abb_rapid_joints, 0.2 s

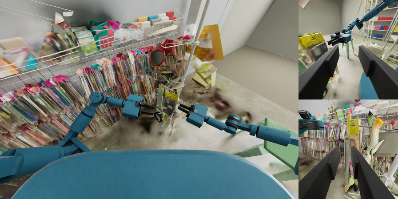R joints 133 -42 9 92 -139 -25 14, 466 -210 712, 56 83 -1, 83 -56 0, 20. L joints -110 -90 125 -102 -81 69 56, 399 -13 771, -18 -97 -15, -98 18 0, 36. Torso joints 37. Base. Camera 63 2 1268, 65 0 -76, -1 -100 0
T_ROB_R: MoveAbsJ [132.7,-41.5,8.5,92.5,-139.3,-25.4,13.8], vmax, fine, tool0;
T_ROB_R: g_MoveTo 20.3;
T_ROB_L: MoveAbsJ [-109.8,-89.6,125.3,-101.9,-80.7,68.7,56.2], vmax, fine, tool0;
T_ROB_L: g_MoveTo 36.2;
Set_torso [37.4];
Set_base [0.0,0.0,0.0];

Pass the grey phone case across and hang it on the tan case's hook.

T_ROB_R: MoveAbsJ [132.6,-41.2,8.5,92.6,-139.4,-25.7,13.9], vmax, fine, tool0;
T_ROB_R: g_MoveTo 19.0;
T_ROB_L: g_MoveTo 35.7;
